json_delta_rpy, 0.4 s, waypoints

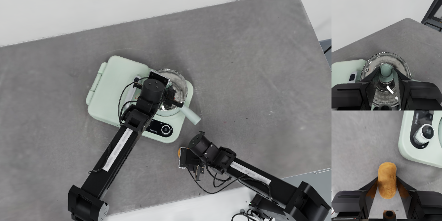R 234 -104 34, 25 30 -92, 93 -32 15, 45. L 466 -57 185, 61 -46 -65, -60 -80 0, 30. Camera 123 12 1120, 26 -5 -96, -20 -98 0

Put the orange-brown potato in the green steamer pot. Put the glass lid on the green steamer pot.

{"right": {"position": {"x": 0.9, "y": -0.2, "z": 1.0}, "rotation": {"roll": -0.1, "pitch": -0.5, "yaw": 0.0}, "grip": 0.00}, "left": {"grip": 0.00}}
